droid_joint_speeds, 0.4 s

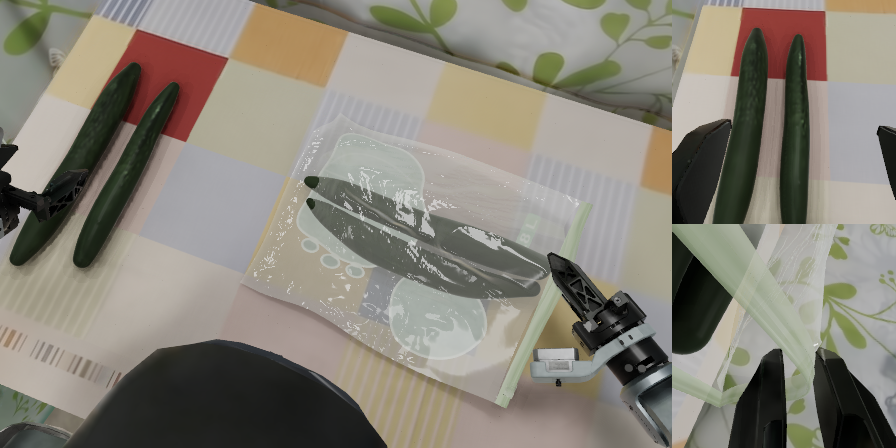R joints -40 -57 34 33 -66 -39 -36, 348 -164 105, 63 75 -21, -7 32 94, 12. L joints 14 55 65 -28 -62 73 -15, 225 351 167, 82 3 -58, 4 -100 0, 74. Camera 101 -15 690, 32 13 -94, 38 -92 0

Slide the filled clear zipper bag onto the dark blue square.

[-0.03, 0.01, 0.02, 0.09, -0.05, -0.03, -0.08, 0.49, 0.00, 0.00, 0.00, 0.00, -0.01, -0.01, 0.01, 0.08]
